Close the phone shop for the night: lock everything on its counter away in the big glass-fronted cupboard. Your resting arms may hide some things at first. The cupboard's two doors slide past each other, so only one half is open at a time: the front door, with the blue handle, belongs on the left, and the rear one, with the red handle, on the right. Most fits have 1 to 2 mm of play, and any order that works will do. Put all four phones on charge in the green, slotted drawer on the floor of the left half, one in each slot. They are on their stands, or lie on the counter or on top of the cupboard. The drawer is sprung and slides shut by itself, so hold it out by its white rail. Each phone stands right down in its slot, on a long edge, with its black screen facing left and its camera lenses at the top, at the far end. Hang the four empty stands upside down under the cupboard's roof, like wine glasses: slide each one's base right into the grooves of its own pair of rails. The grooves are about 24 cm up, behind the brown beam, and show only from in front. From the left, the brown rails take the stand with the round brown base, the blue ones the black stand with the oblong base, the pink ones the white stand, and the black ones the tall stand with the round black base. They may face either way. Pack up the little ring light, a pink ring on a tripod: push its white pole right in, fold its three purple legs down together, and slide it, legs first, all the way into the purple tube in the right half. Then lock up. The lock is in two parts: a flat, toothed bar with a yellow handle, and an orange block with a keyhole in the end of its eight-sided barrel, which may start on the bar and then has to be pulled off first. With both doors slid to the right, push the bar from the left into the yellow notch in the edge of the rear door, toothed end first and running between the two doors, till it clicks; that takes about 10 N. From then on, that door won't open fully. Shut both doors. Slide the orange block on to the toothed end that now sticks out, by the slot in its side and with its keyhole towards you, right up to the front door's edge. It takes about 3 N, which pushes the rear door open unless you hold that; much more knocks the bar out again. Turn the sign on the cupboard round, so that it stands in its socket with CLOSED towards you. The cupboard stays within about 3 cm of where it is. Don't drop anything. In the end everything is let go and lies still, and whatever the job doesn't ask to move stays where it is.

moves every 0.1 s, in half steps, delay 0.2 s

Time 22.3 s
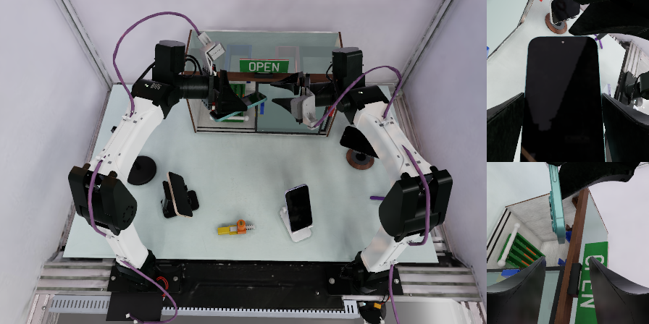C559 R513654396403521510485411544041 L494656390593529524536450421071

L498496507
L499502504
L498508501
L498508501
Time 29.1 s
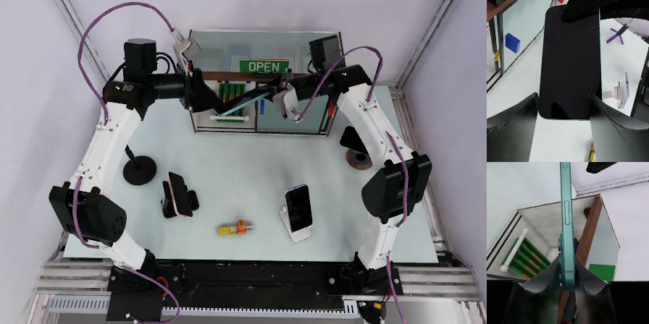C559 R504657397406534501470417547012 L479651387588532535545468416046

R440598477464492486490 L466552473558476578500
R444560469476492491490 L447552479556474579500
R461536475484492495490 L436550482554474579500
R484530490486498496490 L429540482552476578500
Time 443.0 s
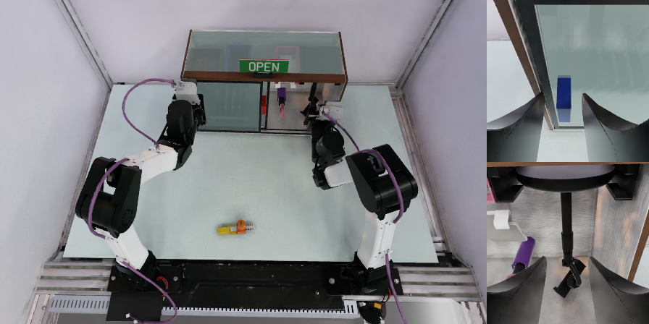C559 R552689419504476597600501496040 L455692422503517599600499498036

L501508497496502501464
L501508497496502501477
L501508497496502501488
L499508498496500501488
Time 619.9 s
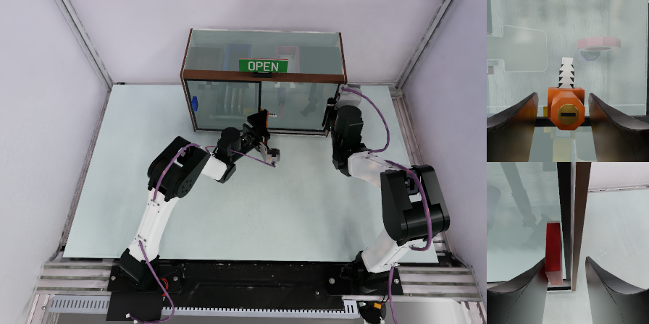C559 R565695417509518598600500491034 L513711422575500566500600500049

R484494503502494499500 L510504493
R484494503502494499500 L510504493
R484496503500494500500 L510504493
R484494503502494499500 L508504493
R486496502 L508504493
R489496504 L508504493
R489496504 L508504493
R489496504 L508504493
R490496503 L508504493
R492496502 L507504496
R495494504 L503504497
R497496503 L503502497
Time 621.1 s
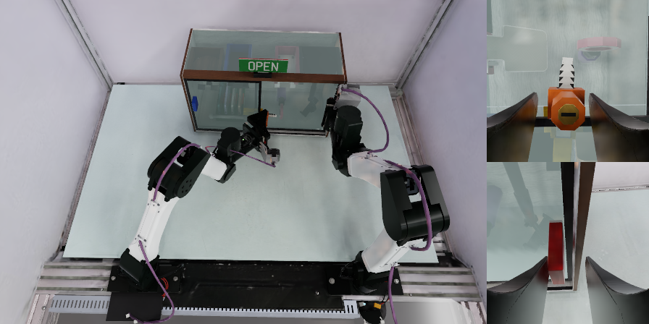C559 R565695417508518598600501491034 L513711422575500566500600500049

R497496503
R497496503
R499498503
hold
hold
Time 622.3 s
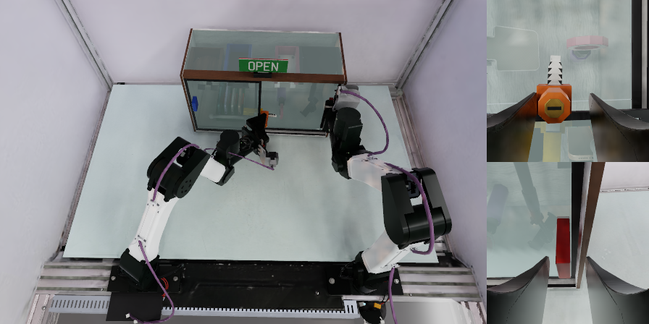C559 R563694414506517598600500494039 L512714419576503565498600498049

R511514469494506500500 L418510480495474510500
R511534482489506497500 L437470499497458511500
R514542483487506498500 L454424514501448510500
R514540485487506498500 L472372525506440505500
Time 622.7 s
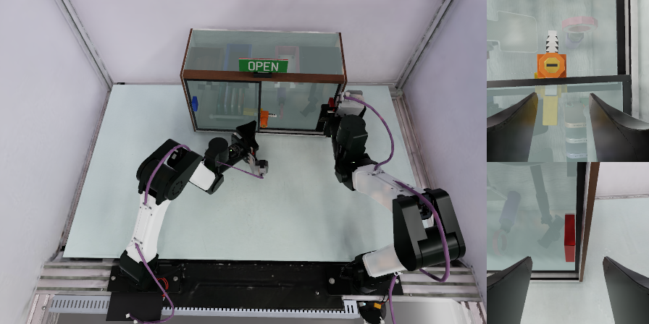C559 R561687408504512599600502496068 L502715412573506568496600495049

R512538486487506498500 L488346523507438502500
R511532488489506499500 L491344519504436501500
R508520491494504500500 L482354516501434502500
R505510496 L465366503497432503500
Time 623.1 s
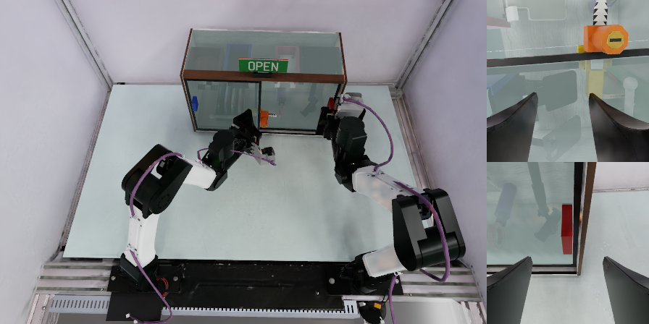C559 R562690406506515599600501494068 L500697414555505583495600497049

L457370490497434503500
R500496500 L453368477497438499500
R501494502 L452362469499442496500
R501496502 L461382475500450494500
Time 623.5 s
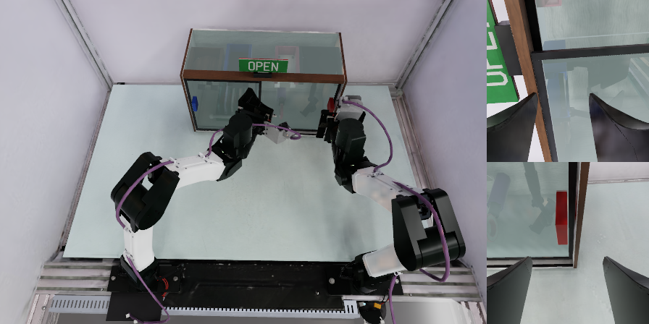C559 R563693405507518598600499493068 L499674414531503595495600498049

R501496502 L467402483500458494500
R500496500 L478434503502472493500
R500496500 L485456519502482493500
R498496501 L493478538502490493500
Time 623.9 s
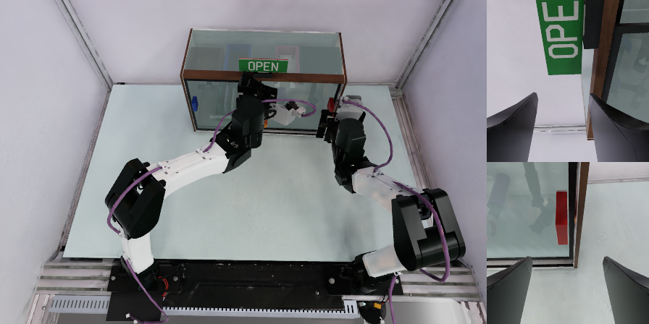C559 R563693405507518598600500493068 L496656411512500599498600500049

R500496500 L502496552502494493500
R498496501 L503526558499494498500
R500496500 L500548559494492502500
R498496501 L501540542496494501500
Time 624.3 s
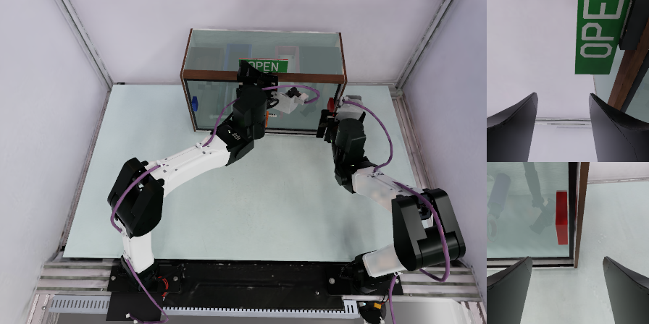C559 R563693405507518598600500493068 L495649414508498600501600502049

R500496500 L504518526
R498496501 L505500515
R501496502 L504494511503500495500
R500496500 L504494511503500495500
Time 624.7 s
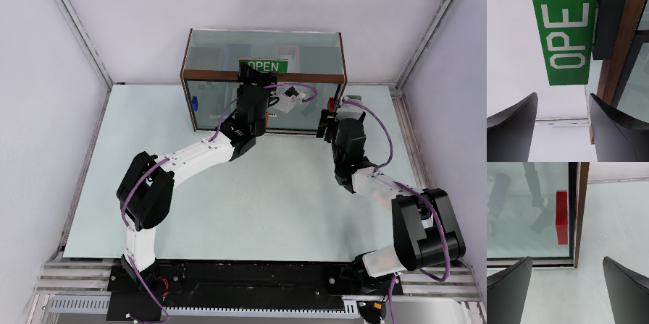C559 R563693405507518598600500493068 L495656419505501600498600499049

R500496500 L504498511
R498496501 L503504510
R498496501 L502508506
L501504502
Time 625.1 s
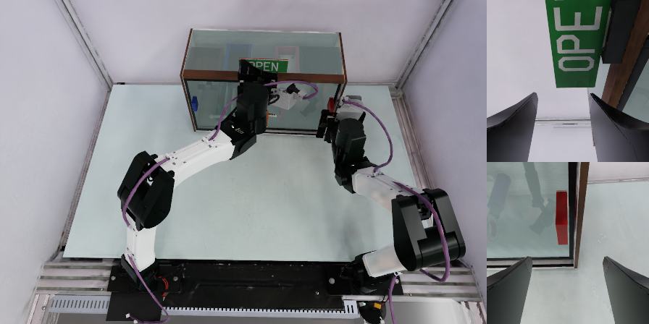C559 R563693405507518598600500493068 L495654420505500600499600500049

hold
hold
hold
hold
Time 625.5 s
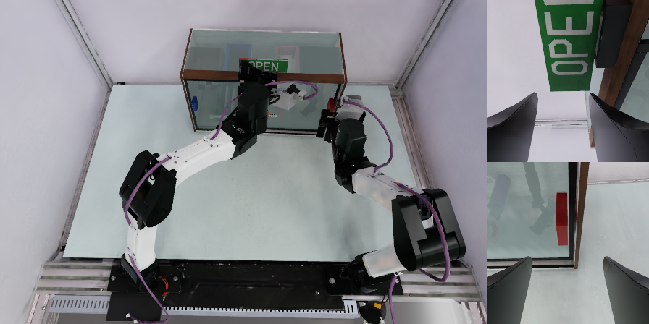C559 R563692405507517598600500493068 L495655420505500600500600500049

hold
L503498503
L507500508
L511502513499498498500
L511502513
L507506508
L501508504
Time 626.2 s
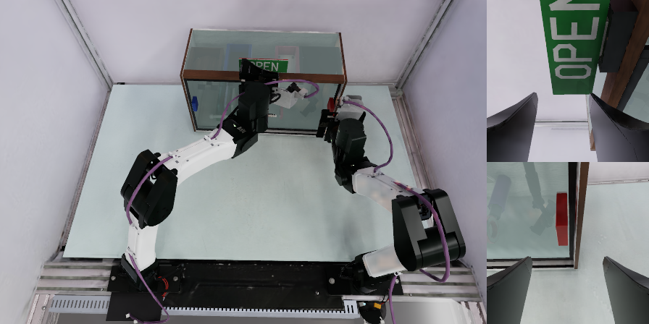C559 R563692405507517598600500493068 L496655421505499600501600501049

L499510503499498503520
L501514502499498503520
L499514503499498503514
L501514502
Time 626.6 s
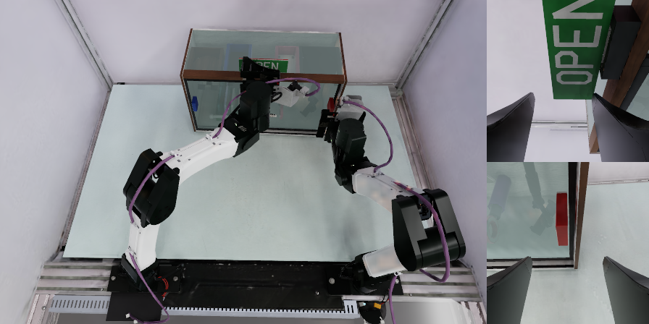C559 R563692405507517598600500493068 L497655422505499600502600501062

L498514501
L498514501
L498516501
L498516501
L498516501
L500516500
L500514500
L500510500
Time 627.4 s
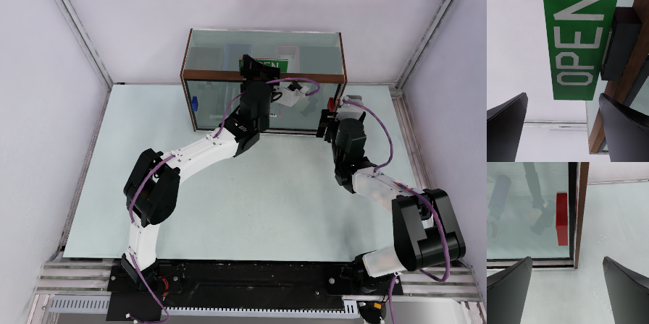C559 R563692405507517598600500493068 L497655422505498600503600502069

L500508500
L500506500
L500504500
L499504504
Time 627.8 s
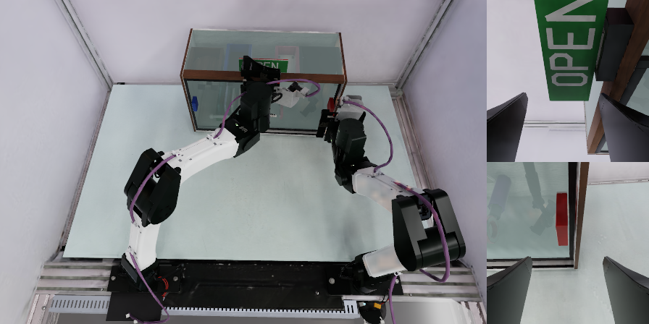C559 R563692405507517598600500493068 L497656422505499600502600501069

L499502511
L500500515
L502496518
L501494523
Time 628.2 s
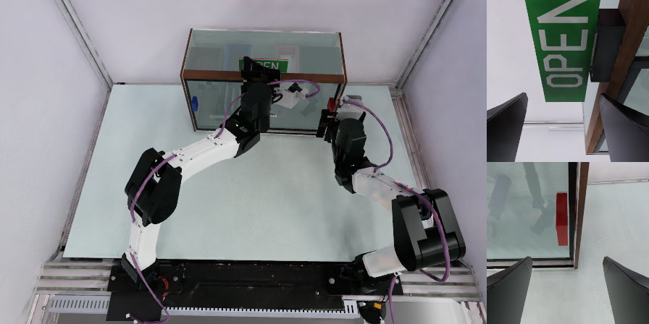C559 R563692405507517598600500493068 L497657423505499600501600501069

L501496523
L501496523
L501498523
L502498520
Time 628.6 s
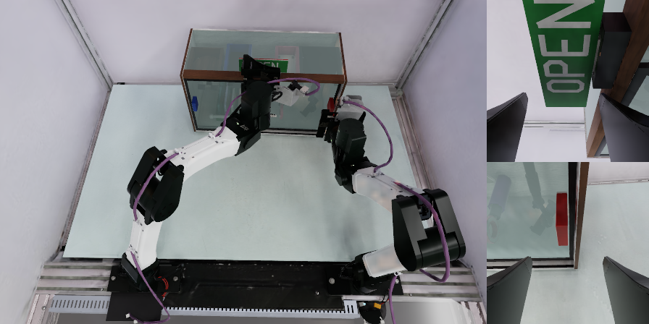C559 R563692405507517598600500493068 L497656424504498600501600502069

L503500516
L505500511496504501500
L505500509494504502500
L505500509494504502500
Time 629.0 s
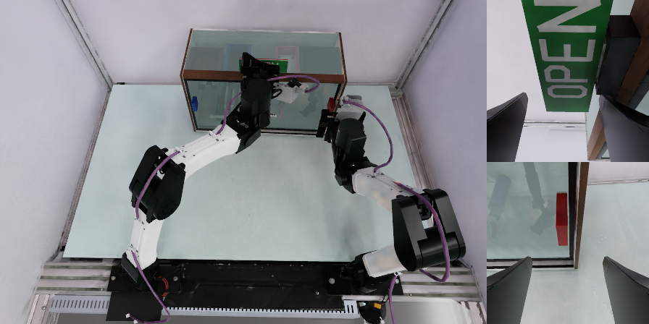C559 R563692405507517598600500493068 L497656426503498600501600502069

L504502507
L503502503
L504502501
L504502499
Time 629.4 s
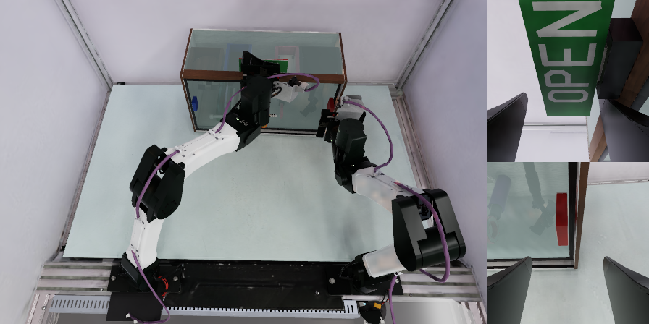C559 R563692405507517598600500493068 L497656427504499600500600501069

L504502499
hold
hold
hold
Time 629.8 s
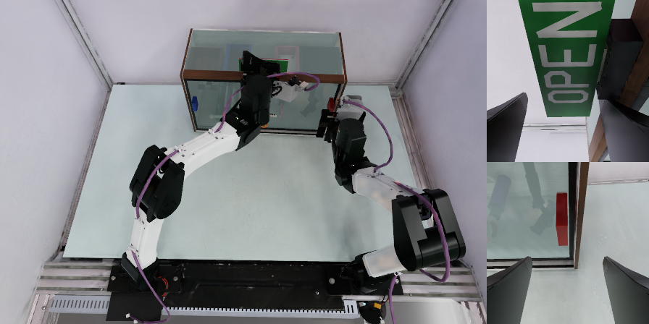C559 R563692405507517598600500493068 L497656427504500600501600500069

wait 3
L502504499500502500486
L502506499500502500486
L500504500502500499460
L499494498504500499460
L499492498506500498460
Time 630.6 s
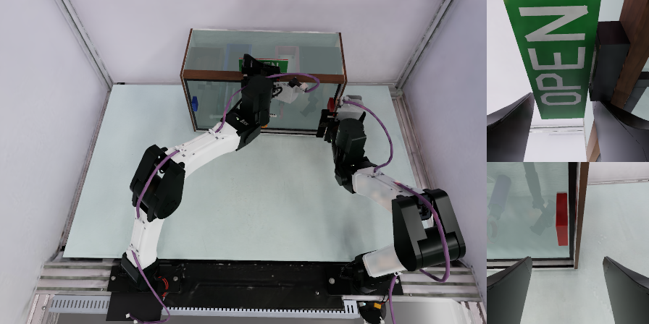C559 R563692405507517598600500493068 L497658428504502600500600498051

L501498497502500499460
L501496497504500499460
L501496497504500499460
L499496498
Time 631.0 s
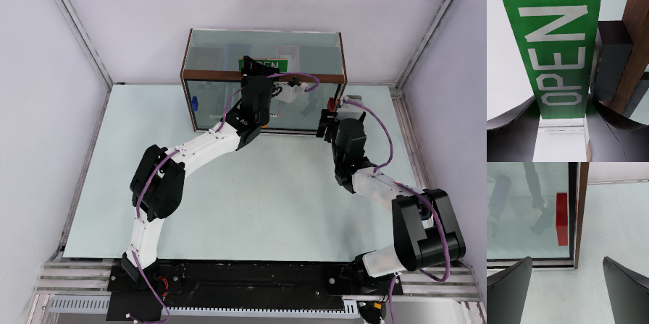C559 R563692405507517598600500493068 L497657428504501600500600499042

L499496498
L497496499
L497496499
L497496499
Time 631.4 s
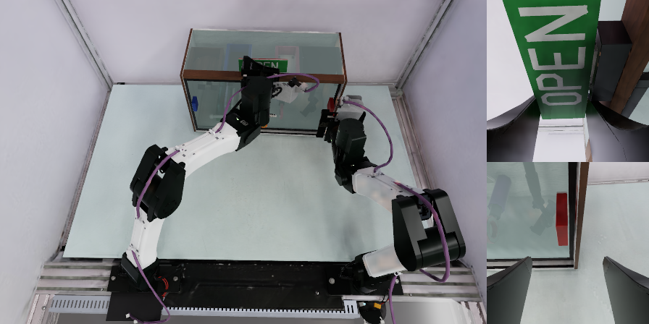C559 R563692405507517598600500493068 L497657428504500600501600499042

L499496498
L499496498
L497496499
L498496501
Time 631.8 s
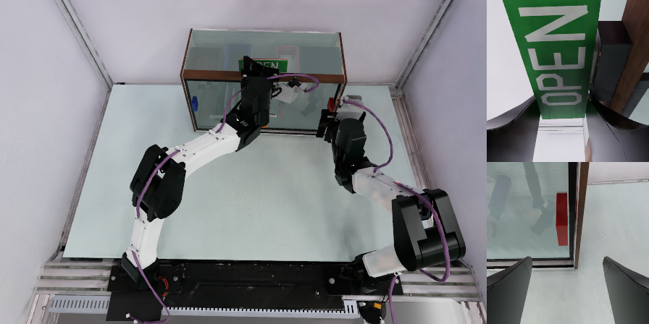C559 R563692405507517598600500493068 L497657428504500600501600500042

L498496501
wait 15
L499488498505500503490
L499478498508500506490
L499466498514500506490
L497456497520498502490
L496446495525498499490
L494438494529498497490
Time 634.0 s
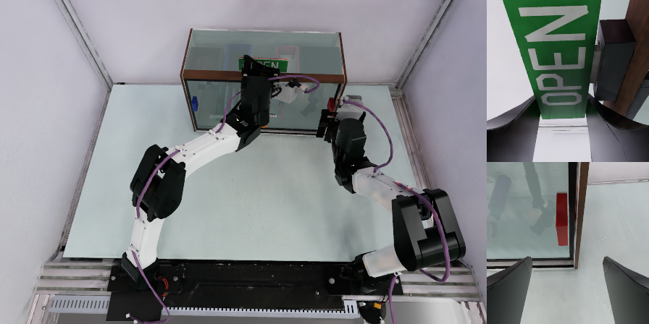C559 R563692405507517598600500493068 L497656428504498600497600502042

L494452494524498497490
L496470495516498497490
L497486497508500498490
L497498499
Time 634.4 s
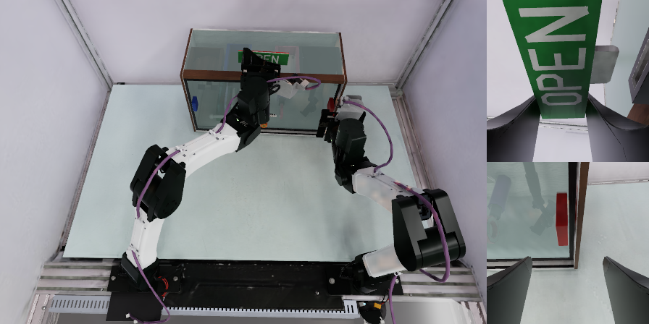C559 R563692405507517598600500493068 L497649427504488599497599513042

hold
hold
hold
L500504500
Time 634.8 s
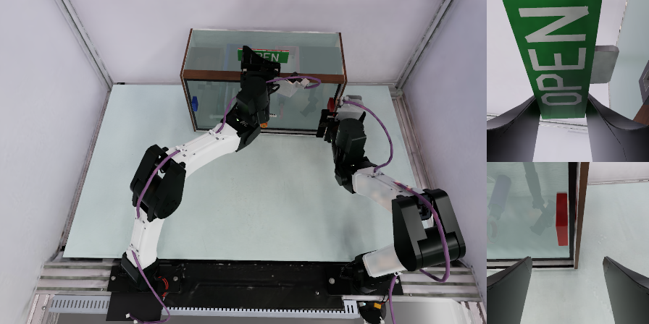C559 R563692405507517598600500493068 L497647427504485599498599515042

L500506500
L500506500
L500506500
hold
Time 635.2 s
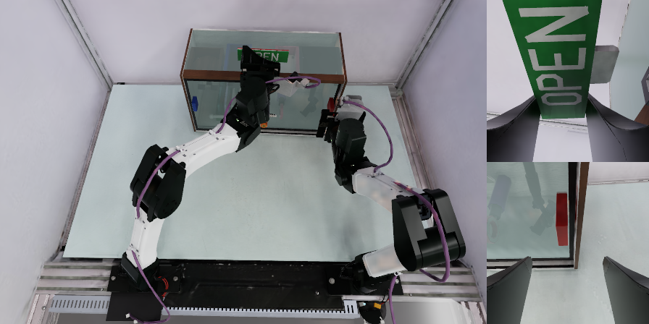C559 R563692405507517598600500493068 L497647427504485599498599515042

hold
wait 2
R471496494494482521500 L518482509502522506490
R440492489487464544500 L535470518502544512490
R421472483485452559500 L541458525502560514490
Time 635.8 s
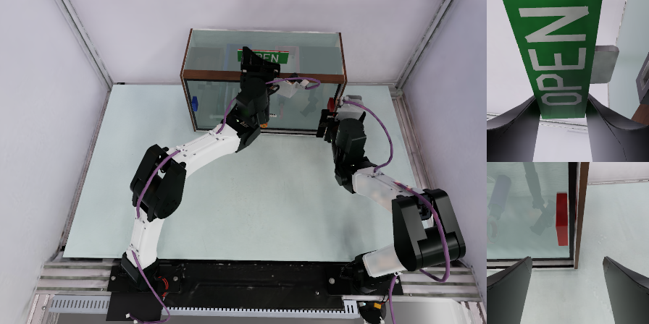C559 R563692405506517598600501493068 L497648427504485599498599515042

R416456478486448567500 L535450525503566516490
R408454474480444571500 L533440513504568513490
R403456472474440571500 L533428498505570511490
R399448471470436572500 L537426484505574509490
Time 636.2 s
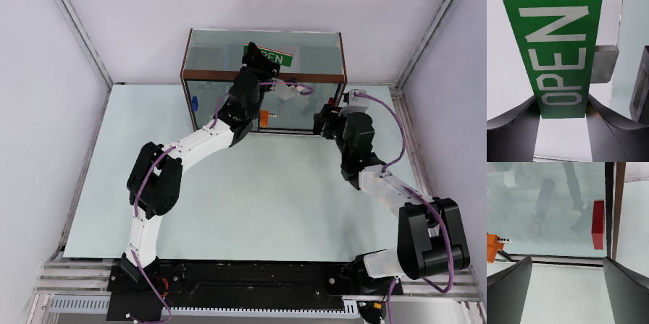C559 R554686405484518597596525511068 L501649433528488595494599514042

R398436469468434573500 L536428476504576507490
R399426465463432570500 L532432469504576507490
R401426464460428567500 L527438464502576506490
R408430460453424563500 L521442454502576506490
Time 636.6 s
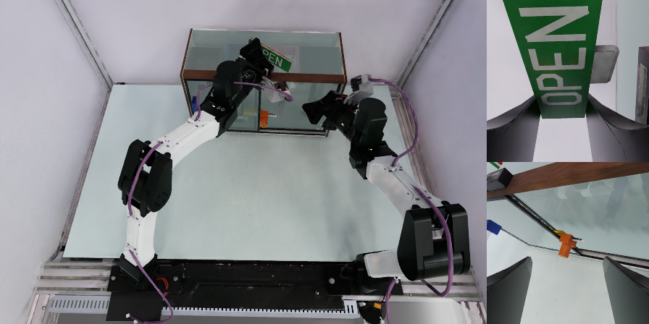C559 R542672403452513587576556533068 L505649435557493582492599514042

R413432456450422560500 L515444447501576504490
R422434453447420552500 L507448437501578504490
R428434451447418544500 L499452431499578504490
R440444456448420535500 L491454423499580504490
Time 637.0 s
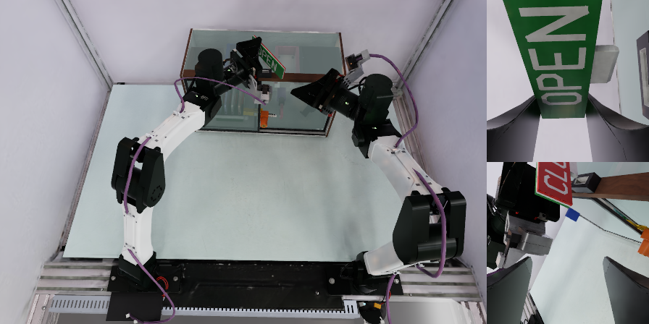C559 R529656400424504565542579544068 L506648433581496559494599516042

R448452460448422527500 L483458419497580505490
R454474473447432519500 L477464432499566504490
R457490484447440512500 L471472448499552504490
R449506505454458508500 L482490468495534504490
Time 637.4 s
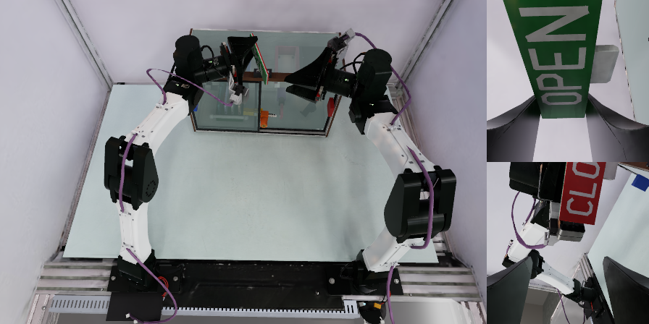C559 R521644396406498534511592537068 L502641426596496528498598520042

R443518526461474504500 L495504483490520503490
R440522521475484501500 L504512492489512504490
R440524508485488500500 L506512498489506504490
R458524501489492497500 L503510503489504504490
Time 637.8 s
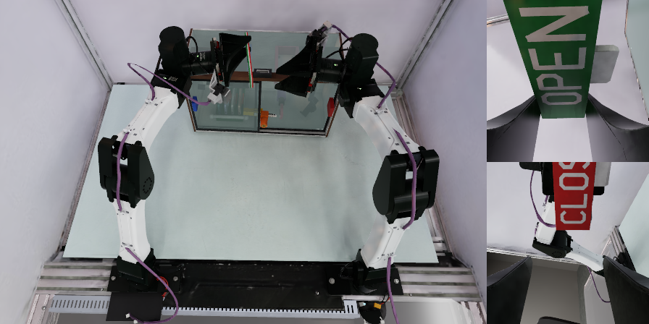C559 R514641398401497515501597523068 L499637420599496511501597524042

R476522503491496499500 L502508506490502501490
R489522512491500499500 L501506504490500501490
R494528514491500497500 L501508504492500500490
R497528516491500497500 L501506502492498502490
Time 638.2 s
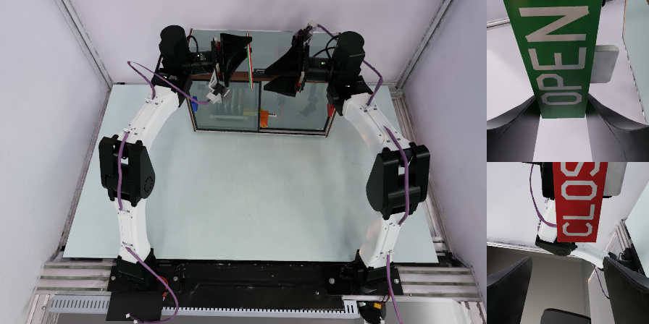C559 R508641396401497509499598522068 L499638420600497509501598522042

R497528516491500497500
R496526514491500499500
R497520509493500498500
R499510503 L500494500
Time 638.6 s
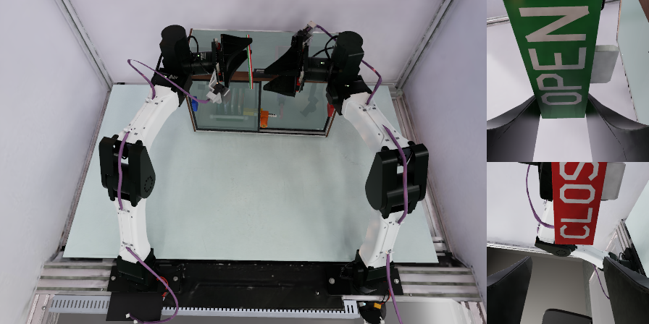C559 R508643397400497510499598520068 L500639420600498509500598518042

L500494500
L500494500
L500496500
hold
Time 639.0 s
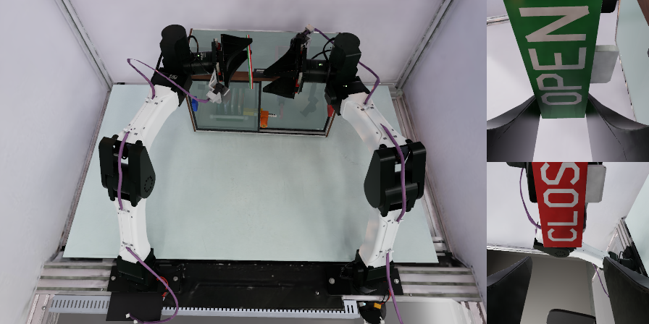C559 R507645398400498510500599517068 L500639420600498509500599517042

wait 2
R492494496
R484488497499502498500
R476488497
R470484499
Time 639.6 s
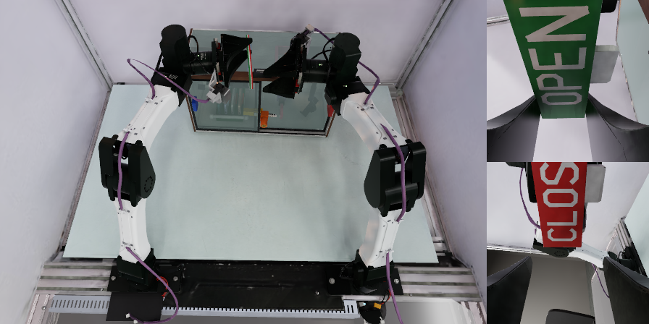C559 R507645398400499510500599517068 L500639420600498509500598518042

R469484501
R471490507
R474496510
R474500512
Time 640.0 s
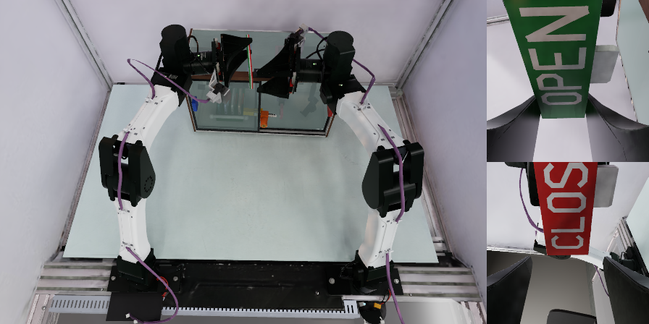C559 R503643397400499509501599517068 L499639420600498509500598518042

R479504513
R479502513
R478500511
R478498511
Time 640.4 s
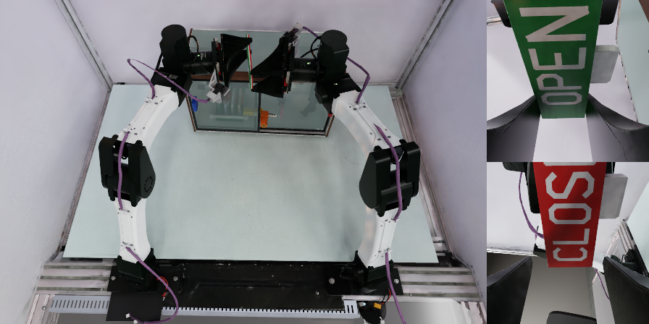C559 R500643397400500509501599517068 L499639421600498509500598518042

R484498509
R490500509
R495500510
R497500509
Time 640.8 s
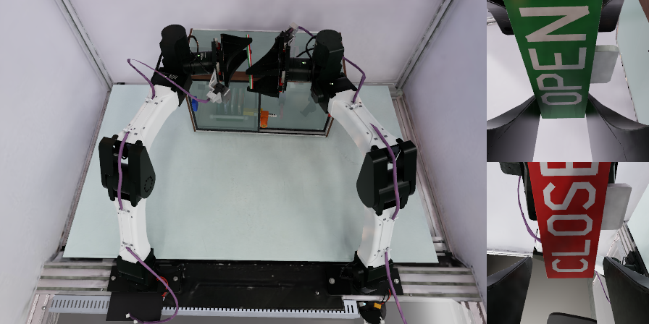C559 R497643398400500509501599517068 L499639421600498509500598518042

R497500509
R496500508
R498500507
R499500504
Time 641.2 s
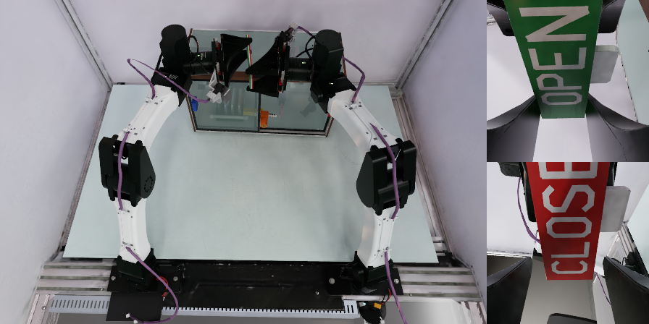C559 R497643398400500510501599517068 L499639421600498509500598518042

hold
hold
hold
hold
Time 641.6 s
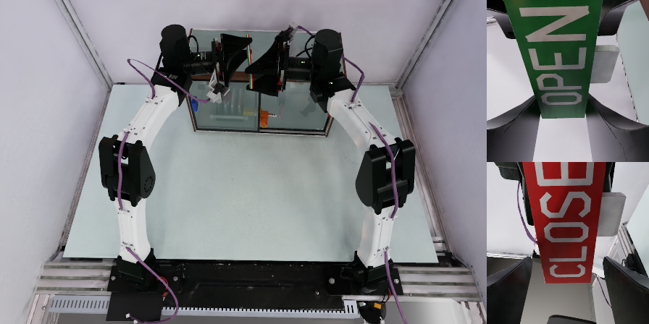C559 R497643399401500511501599517068 L499639421600498509500598518042

hold
R499498498500500500460
R499498498500500500460
R499500498500500500460
R499498498498500501460
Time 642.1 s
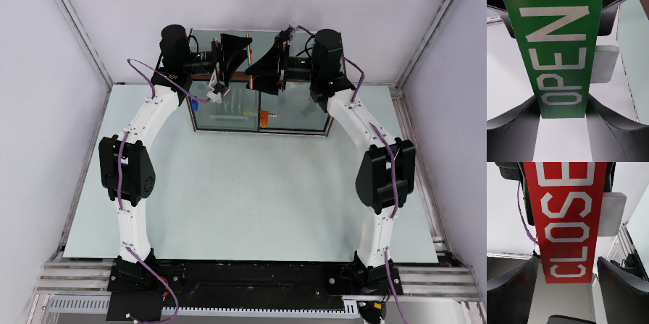C559 R497643399401500511501599517049 L499639421600498509500598518042

R499498498498500501460
R499498498498500501460
hold
hold
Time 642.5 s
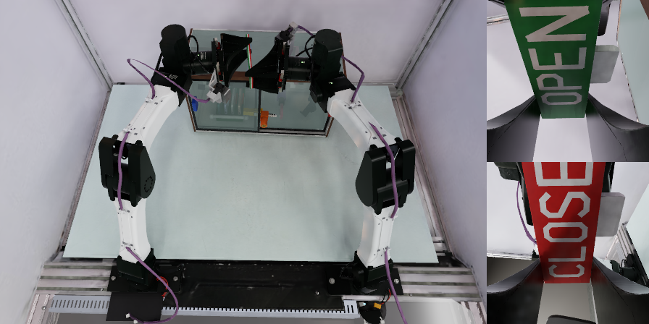C559 R497643399401500511501599517042 L499639421600498509500598518042

hold
hold
L500500500500500500520
L500500500500500500520
L500500500500500500520
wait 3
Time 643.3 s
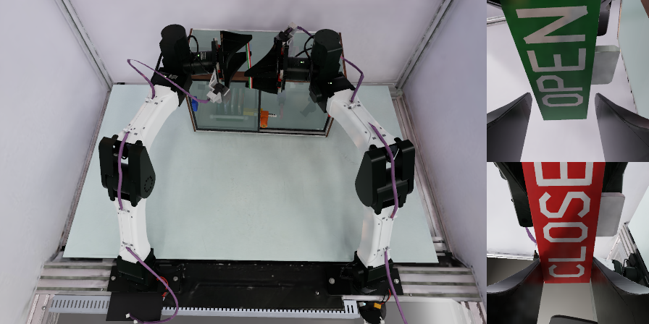C559 R496643399401500510501599515042 L499638421600498509500598519061

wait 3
L485496492502504499500
L472494486504506499500
L454490481504508499500
L437490478504506499500
R483496541499528503490 L427496481494502500500
R468494584495554504490 L428500483484500501500
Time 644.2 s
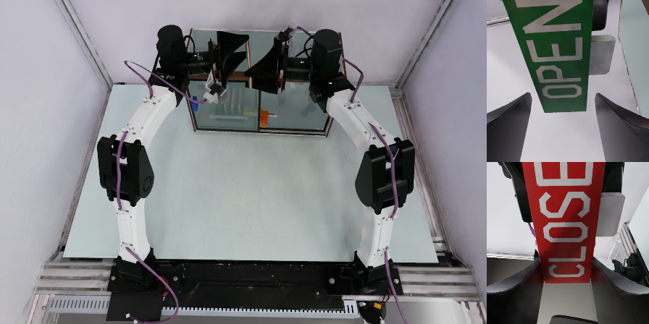C559 R496643399401500510501599515042 L496639421600498509501598521061

R457496610493574504490 L424506497466486498500
R448498615489582505490 L419514511449474497500
R456500614487584506490 L416510507433462494500
R469502616485586507490 L416498499426456490500
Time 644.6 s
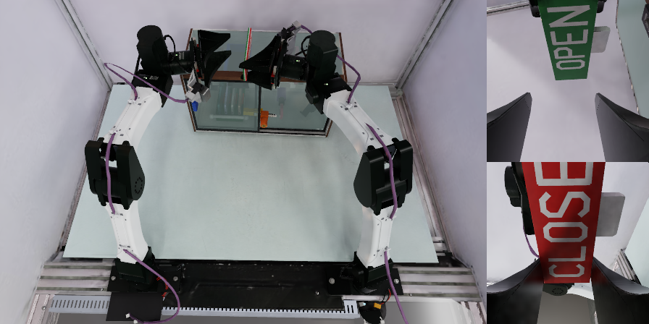C559 R492643407405499531504599514042 L484638421599498513500599516061

R487502613486588509490 L426480479436460489500
R501502609488590508490 L437468465450468488500
R513498594488590510490 L458484473463480490500
R521496586490588509490 L476510489471488494500
